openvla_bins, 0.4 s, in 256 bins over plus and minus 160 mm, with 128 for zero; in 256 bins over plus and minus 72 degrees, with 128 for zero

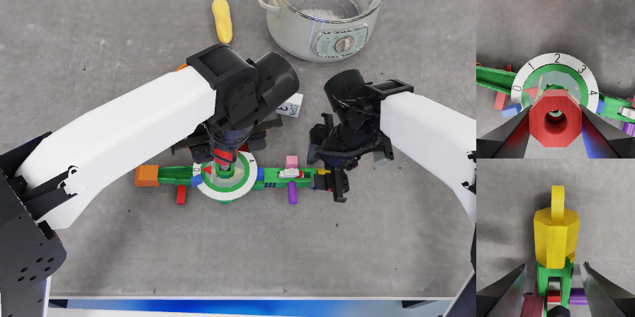R 139 29 742, -28 45 85, 0 88 -47, 47. L -22 -16 651, -8 23 97, 97 -22 14, 40. Camera 706, 2 -46 -89

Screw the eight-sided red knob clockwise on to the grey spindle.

126 132 135 128 128 128 120 128 128 128 128 128 128 0
